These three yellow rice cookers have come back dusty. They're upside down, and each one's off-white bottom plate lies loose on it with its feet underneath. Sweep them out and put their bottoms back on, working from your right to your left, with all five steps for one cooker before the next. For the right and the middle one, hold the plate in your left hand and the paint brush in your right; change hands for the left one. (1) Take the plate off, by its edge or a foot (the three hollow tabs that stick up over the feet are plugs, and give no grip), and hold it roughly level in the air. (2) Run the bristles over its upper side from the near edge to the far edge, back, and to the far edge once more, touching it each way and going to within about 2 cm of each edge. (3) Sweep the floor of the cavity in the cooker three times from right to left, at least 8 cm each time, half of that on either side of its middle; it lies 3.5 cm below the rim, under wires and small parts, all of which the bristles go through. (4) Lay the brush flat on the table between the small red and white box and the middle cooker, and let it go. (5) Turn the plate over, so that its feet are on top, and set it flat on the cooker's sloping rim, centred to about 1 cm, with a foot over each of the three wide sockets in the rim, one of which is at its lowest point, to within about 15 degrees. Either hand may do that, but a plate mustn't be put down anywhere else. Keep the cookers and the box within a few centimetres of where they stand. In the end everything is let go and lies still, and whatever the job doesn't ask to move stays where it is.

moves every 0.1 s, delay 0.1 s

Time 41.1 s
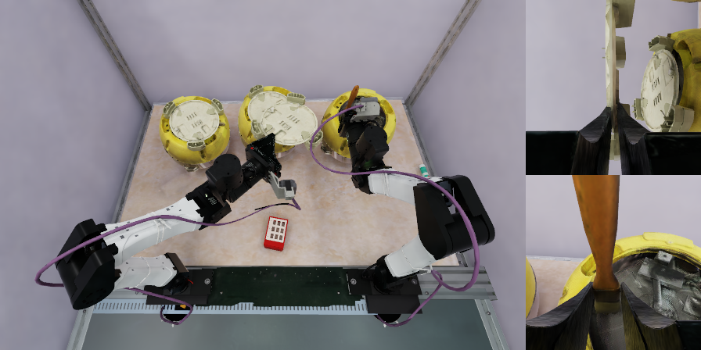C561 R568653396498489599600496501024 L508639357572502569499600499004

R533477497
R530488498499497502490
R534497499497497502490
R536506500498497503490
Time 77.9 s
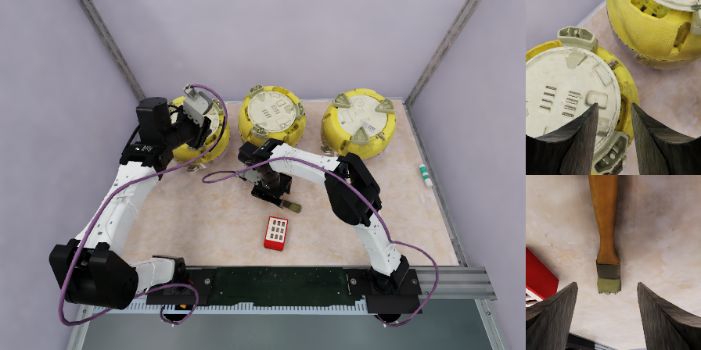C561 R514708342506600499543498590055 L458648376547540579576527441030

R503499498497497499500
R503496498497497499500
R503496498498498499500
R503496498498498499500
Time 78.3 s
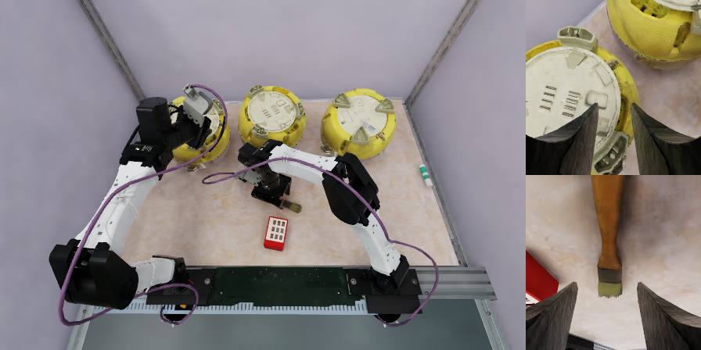C561 R514709342507600498543499590054 L458648376547540579576527441030

R503496498498498499500
R503496498498498499500
R503496498
R503498498
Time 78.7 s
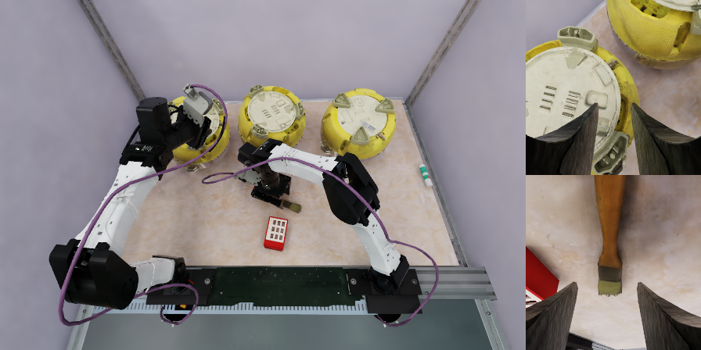C561 R514708342507600497541500591054 L458648376547540579576527441030

R503499499
R502500500
hold
hold
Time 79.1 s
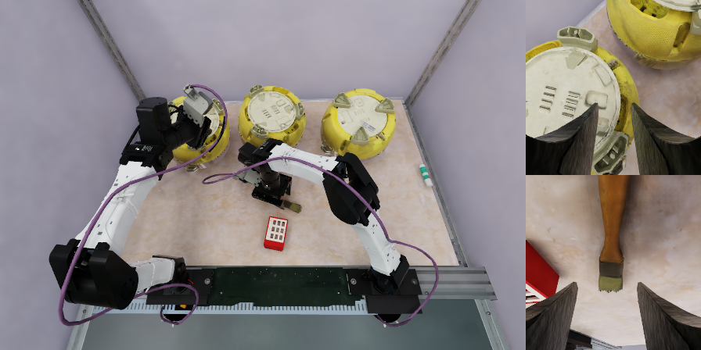C561 R515708341508600496541501591054 L458648376547540579576527441030

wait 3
R499506501
R499512501
R499518501
R499522502
R500525501500501500500
R502527500
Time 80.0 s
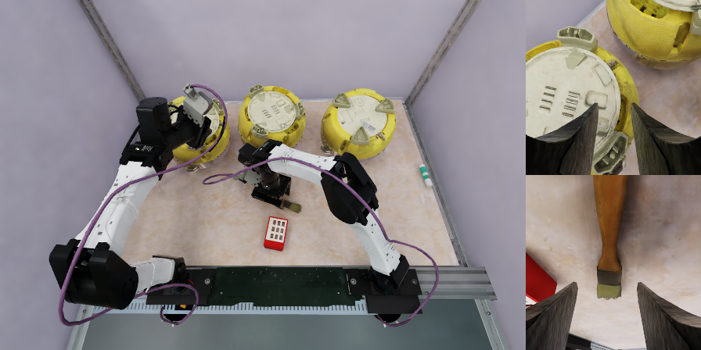C561 R514710342507600496541501591054 L458648376547540579576527441030

R502521500
R501515499
R500510499
R501508499
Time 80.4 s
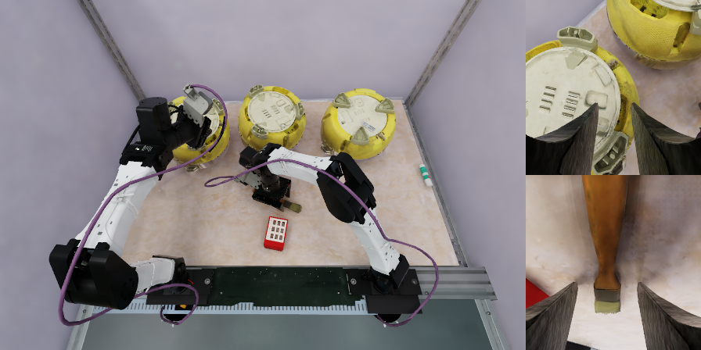C561 R514714342508600496541501591054 L459648376547540579576527441030

R502507498
R502507498
R502506497500501499460
R503506497499501499460
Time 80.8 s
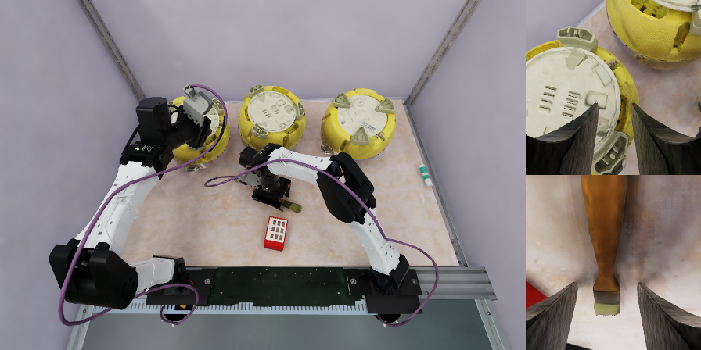C561 R514715342507600496541500591049 L459648376547540579576527441030

R502506496499501499460
R502506496499501499476
R502506496499501499476
R502506496499501499476
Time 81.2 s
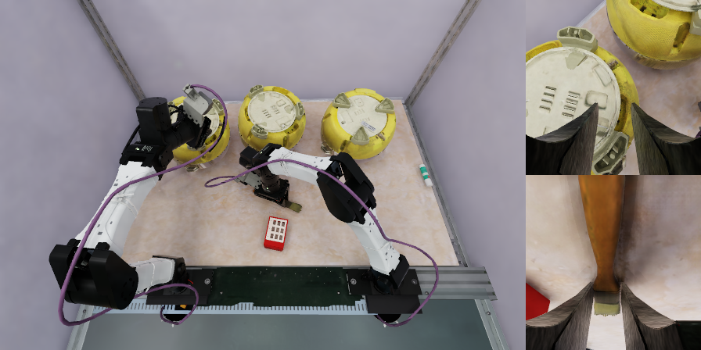C561 R514715343508600497541500591024 L459648376547540579576527441030

R502496496
R502487496
R502480496
R501474497
R500474498
R498476500
R497480500
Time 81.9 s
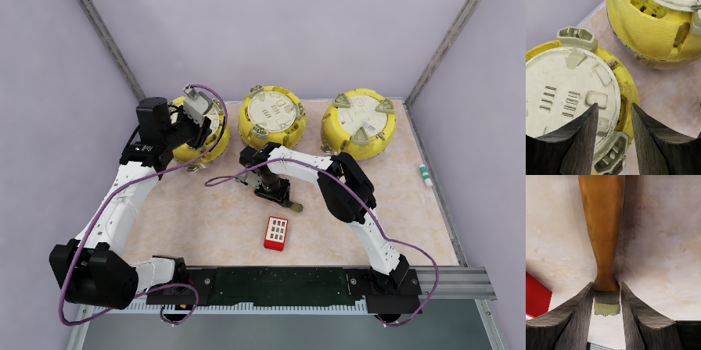C561 R515713342509599495541501591024 L459648376547540579576527441030

R498482500
R497482501
R496482501
R496483502502501502490
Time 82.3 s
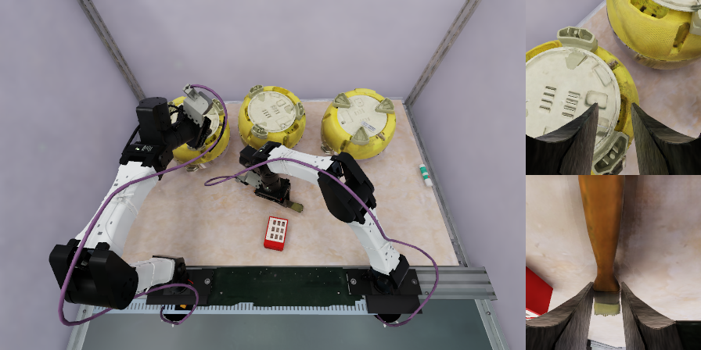C561 R515712341510599494541501591024 L459648376547540579576527441030

R497486502502501502490
R498489501
R499494501
hold
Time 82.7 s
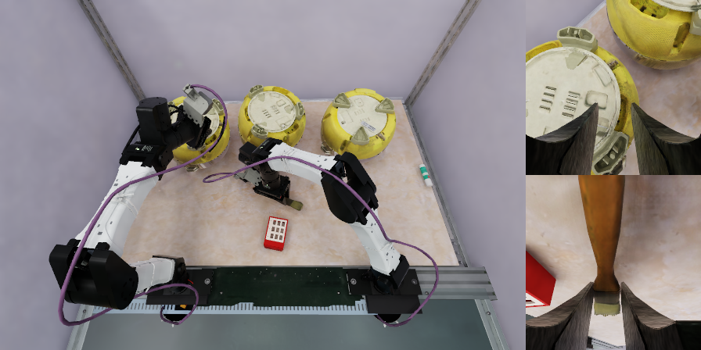C561 R515708342508600496542501591024 L459648376547540579576527441030

hold
R500502500
R500502500
R500502500
R500502500
R500502500
R500502500
R500502500
R500502500
R500502500
R500502500
R500502500
R500502500
R500502500
R498488497501500502490
R495474493502500504490
R495470492502500504490
R492460485503500507490
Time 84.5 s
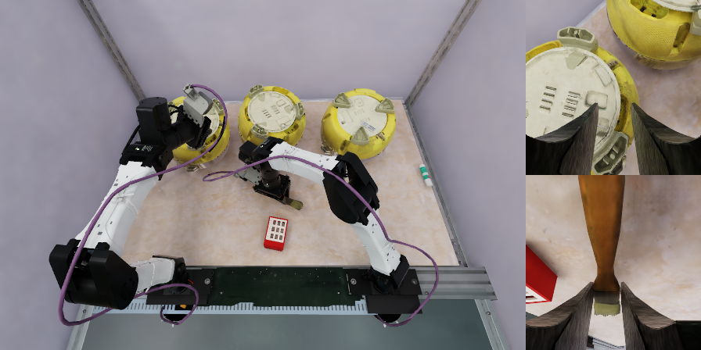C561 R515706342507600496543500590024 L459648376547540579576527441030

R489454479504500510490
R487451474504500512490
R491462476502500510490
R493466474501500509490
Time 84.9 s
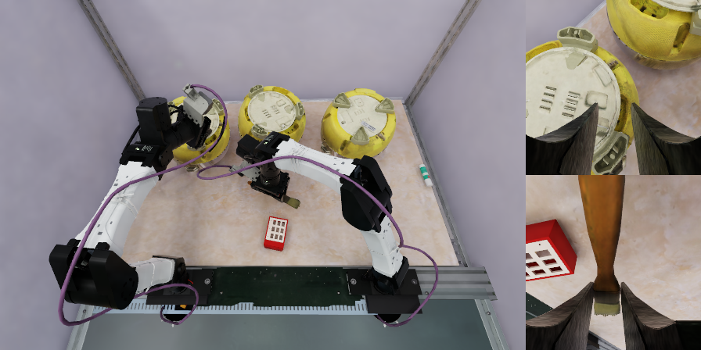C561 R511693338497600502542499591024 L459648376547540579576527441030

R495470473501500509490
R494468469501500509490
R494471473501500509490
R492467474502500510490
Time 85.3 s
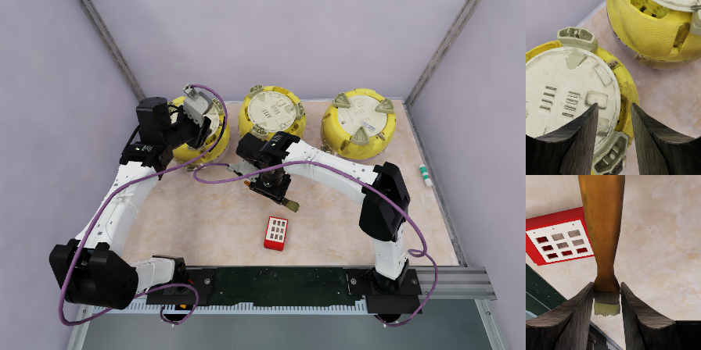C561 R509683332488599505542500591024 L459648376547540579576527441030

R494468474502500511490
R494466472502500511490
R495471476501500510490
R494469476502500511490 L504500500502500503500
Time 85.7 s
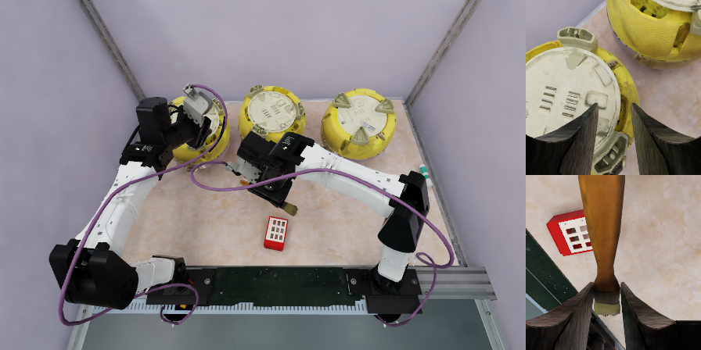C561 R507672325477597509542502591024 L459648376547540579576527441030

R494469476502500511490 L508500499504500506500
R494465473502500512490 L512500499505499509500
R495471476502500510490 L507501499504498509500
R495469477502500510490 L505502499505496511500
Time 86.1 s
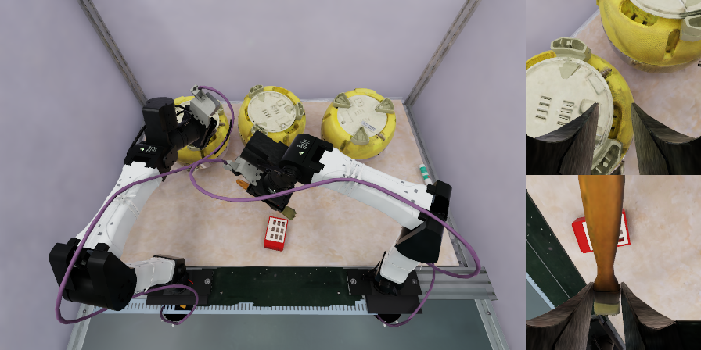C561 R505662319467593512541503591024 L463648376548539578573531439030

R495467477502500511490 L505502498507496513500
R493462475503499513490 L510502497509496515500
R493464480503499512490 L506503497507496513500
R493459480504500514490 L503504497508495514500
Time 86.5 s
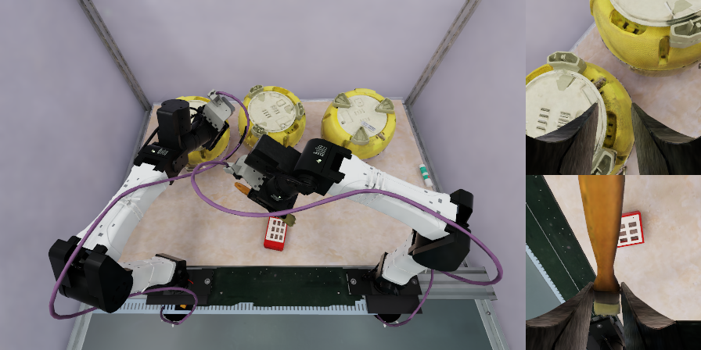C561 R504654311458590513540505592024 L469647375546539580568542440030

R493459480504500515490 L501503497509494515500
R493458476504500515490 L505505496509494516500
R494464481504500514490 L504504495508495513500
R493461482504500515490 L502505497509493514500
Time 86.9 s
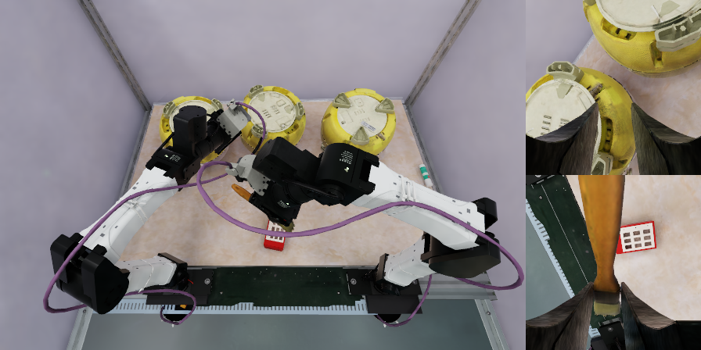C561 R503643304447584514537508593024 L474648374541539583562554444030

R494460483504501516490 L502508498510492516500
R492460482504500516490 L505510498510493517500
R492458482504500517490 L511514498511493521500
R492458483503501518490 L512520501512492524500
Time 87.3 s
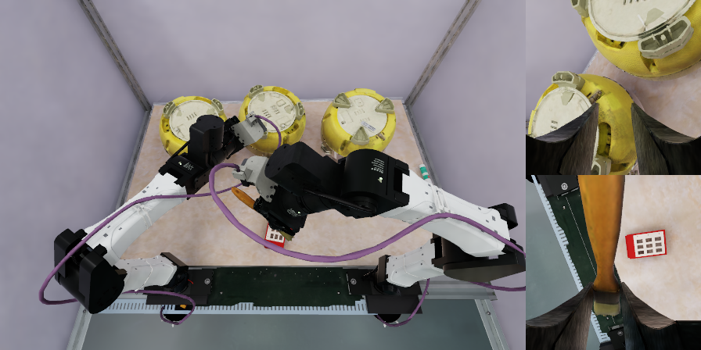C561 R504634297438577514534510593024 L480649372536535586555567450030

R491468491503502514490 L516525500512491527500
R490477497503502511490 L516525498512491528500
R489484503503502508490 L514517495514490528500
R489489505503502507490 L513512492515490527500
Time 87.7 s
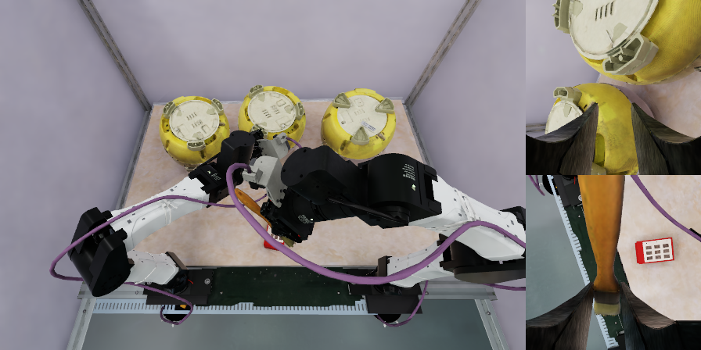C561 R504628292432572514533512594024 L490656370528533590537583458030

R489489504502501507490 L513508486516489527500
R489489504502501507490 L513506483515489528500
R490490503502501506490 L513503477515489528500
R493492503502501504490 L513501474514488528500
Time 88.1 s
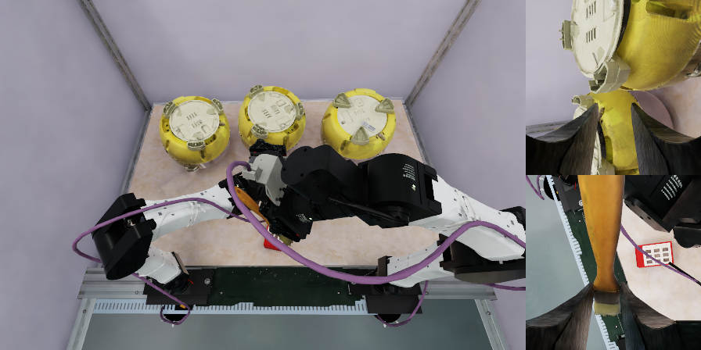C561 R503626293430570515533513593024 L500659365519526595515594471030

R495495502501501503490 L512498473514488527500
R498496500 L511496475513488526500
R499499500 L503492484511489519500
L497491501509489512500
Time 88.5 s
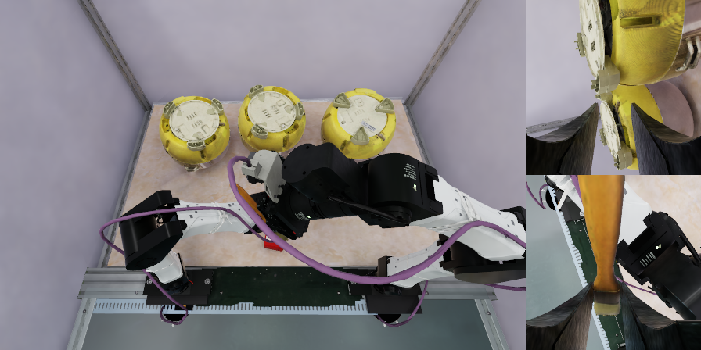C561 R501625294428567517534513593024 L509661356512518598491598483030

L492494513506490507500
L493498519505492506500
L491501516503493505500
L491502515502494504500
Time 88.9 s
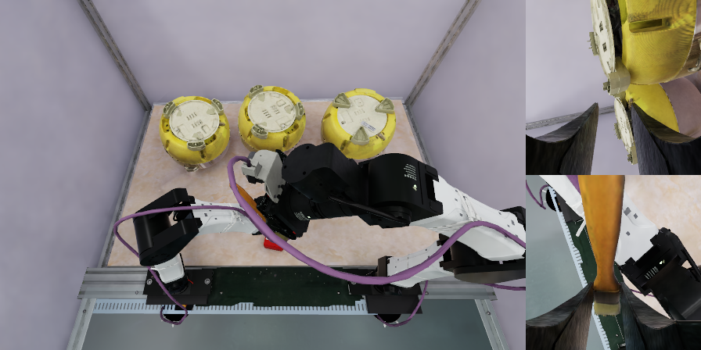C561 R501625294428567517534513593024 L511660358507513599485598488030

L492500513501495502500
L493500513501496502500
R501502499 L493502513500496502500
L494505513500497502500
